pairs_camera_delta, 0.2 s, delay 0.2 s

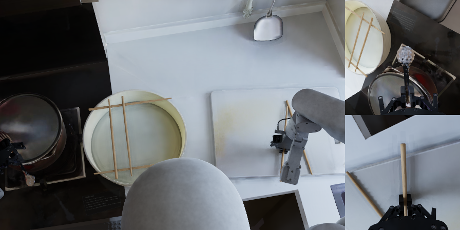R 322 100 1238, 0 43 91, -98 -17 8, 5. L -378 107 1036, 45 23 86, -67 72 16, 7. Camera 1196, 0 -42 -91

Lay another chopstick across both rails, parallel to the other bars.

R: position x=-1 y=-20 z=-39 rotation rx=+0.5 ry=-0.3 rz=+0.0 grip=-5 | L: position x=+0 y=+0 z=+0 rotation rx=+0.0 ry=+0.0 rz=+0.1 grip=-7
